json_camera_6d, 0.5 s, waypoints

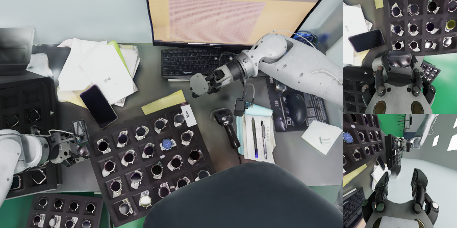R 65 -64 786, -88 47 4, -15 -20 -97, 63. L -280 109 869, 49 5 87, 33 92 -24, 56. Camera 1002, 0 -29 -96
{"right": {"position": [0.065, -0.064, 0.786], "rotation": [0.444, 0.860, -0.251, -0.151, -0.204, -0.967], "gripper": 0.063}, "left": {"position": [-0.280, 0.109, 0.869], "rotation": [0.810, -0.399, -0.430, 0.326, 0.916, -0.236], "gripper": 0.056}}

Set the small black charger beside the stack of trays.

{"right": {"position": [0.065, -0.064, 0.786], "rotation": [0.445, 0.859, -0.252, -0.152, -0.205, -0.967], "gripper": 0.064}, "left": {"position": [-0.344, 0.147, 0.913], "rotation": [0.952, -0.303, -0.041, 0.282, 0.922, -0.267], "gripper": 0.042}}
